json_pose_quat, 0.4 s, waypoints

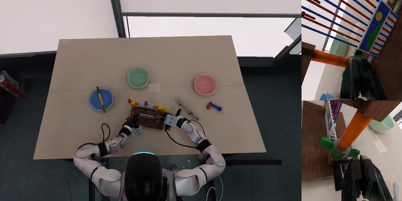R 344 -87 73, 59 69 -42, 80 -40 46, 0. L 338 58 71, 84 -47 -26, -43 -32 -84, 0. Camera -1 -8 1077, 39 -1 -92, -1 -100 0
{"right": {"position": [0.344, -0.087, 0.073], "rotation": [0.089, -0.647, -0.542, -0.529], "gripper": 0.000}, "left": {"position": [0.338, 0.058, 0.071], "rotation": [0.165, -0.561, 0.560, -0.587], "gripper": 0.000}}

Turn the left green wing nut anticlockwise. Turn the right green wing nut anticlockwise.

{"right": {"position": [0.344, -0.086, 0.074], "rotation": [0.091, -0.644, -0.543, -0.531]}, "left": {"position": [0.335, 0.055, 0.069], "rotation": [0.157, -0.561, 0.563, -0.586]}}
